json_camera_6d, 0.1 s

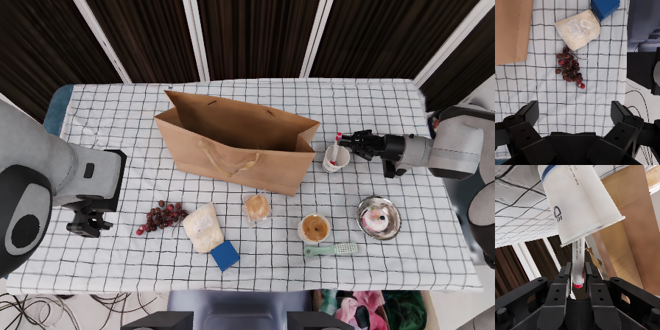R 293 -73 808, -95 -18 24, -30 64 -71, 14. L -270 73 531, 0 36 93, -2 93 -36, 85. Camera 842, 0 -38 -93
{"right": {"position": [0.293, -0.073, 0.808], "rotation": [0.028, 0.750, 0.661, -0.297, 0.638, -0.711], "gripper": 0.014}, "left": {"position": [-0.270, 0.073, 0.531], "rotation": [1.000, 0.020, -0.005, -0.021, 0.934, -0.357], "gripper": 0.085}}

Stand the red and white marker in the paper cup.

{"right": {"position": [0.293, -0.073, 0.808], "rotation": [0.029, 0.748, 0.663, -0.298, 0.640, -0.709], "gripper": 0.047}, "left": {"position": [-0.270, 0.073, 0.531], "rotation": [1.000, 0.020, -0.005, -0.020, 0.934, -0.357], "gripper": 0.085}}
